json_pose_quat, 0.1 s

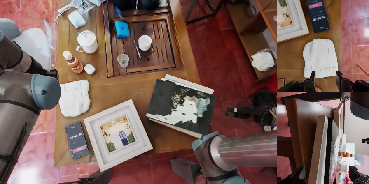R 294 -419 87, 28 89 -37, 6 37 93, 88. L 473 318 233, 0 0 -100, 0 100 0, 43. Camera 201 0 851, 30 -4 -95, -13 -99 0
{"right": {"position": [0.294, -0.419, 0.087], "rotation": [0.100, 0.103, 0.822, 0.551], "gripper": 0.088}, "left": {"position": [0.473, 0.318, 0.233], "rotation": [0.001, 0.001, 1.000, -0.002], "gripper": 0.043}}

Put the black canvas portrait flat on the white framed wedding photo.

{"right": {"position": [0.277, -0.389, 0.072], "rotation": [0.159, 0.143, 0.709, 0.672]}, "left": {"gripper": 0.044}}
